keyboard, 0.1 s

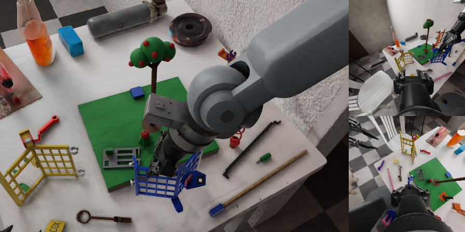R -1 680 335, -33 94 6, 11 -2 99, 5. L -214 648 197, 2 60 80, 99 10 -11, 49. Camera 845, 6 81 58, 100 -8 0

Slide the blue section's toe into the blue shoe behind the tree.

R> a1 i1 q3 x5 L> d4 r4 w7 k1 e3 j1 x28
